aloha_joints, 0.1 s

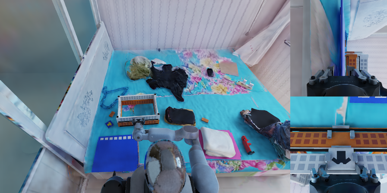R joints 9 83 -60 92 -78 3 -81, 593 117 151, 82 5 -57, -6 100 0, 70. L joints 123 -64 -20 -102 -120 -17 54, 185 305 6, 99 10 -10, 10 0 99, 33. Camera -120 66 1236, 67 -1 -74, -2 -100 0
[2.152, -1.109, -0.345, -1.780, -2.089, -0.300, 0.946, 0.32, 0.162, 1.445, -1.051, 1.598, -1.360, 0.044, -1.411, 0.67]

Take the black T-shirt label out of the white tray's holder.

[2.152, -1.109, -0.345, -1.780, -2.089, -0.300, 0.946, 0.31, 0.173, 1.444, -1.046, 1.606, -1.347, 0.049, -1.420, 0.53]
